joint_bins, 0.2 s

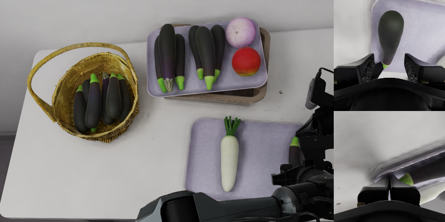R joints -4 121 -59 53 51 -111, 322 -185 18, -5 61 -79, -90 31 30, 0. L joints -73 137 -111 28 63 -90, 217 -160 67, 44 1 -90, -5 100 -1, 51. Camera 0 3 863, 42 16 -89, 3 -99 -17

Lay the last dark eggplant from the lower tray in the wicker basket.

128 128 128 128 128 128 0 128 133 133 130 120 123 134
